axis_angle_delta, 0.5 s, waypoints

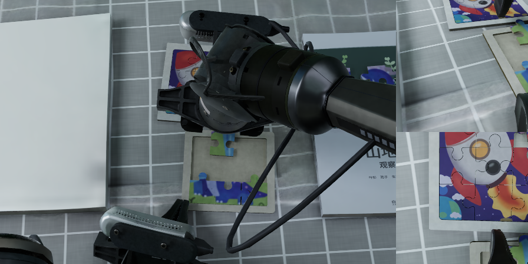R 320 5 36, 30 3 -95, -7 -100 -6, 35. L 210 50 14, 88 -23 -42, -26 -97 -1, 0. Camera -25 19 711, 43 2 -90, 1 -100 -2

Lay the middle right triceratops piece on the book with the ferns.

right position: -0.1 0.3 0.2; rotation: -0.95 -0.21 0.24 0.7; gripper: 3.5
left position: 0.0 0.0 0.0; rotation: -0.54 0.83 -0.13 0.1
